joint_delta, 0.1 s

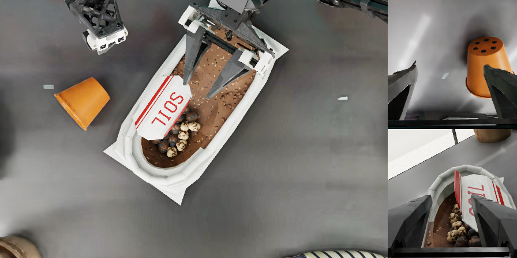R joints -37 32 9 82 88 -118, 85 -8 153, -84 53 -13, 54 81 -22, 36. L joints 37 15 12 -12 81 11, 177 172 109, -34 11 -93, -82 -51 24, 64. Camera 3 0 868, 1 0 -100, 1 -100 0

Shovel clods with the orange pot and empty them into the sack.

R500500500500500500499 L488486531492474473500
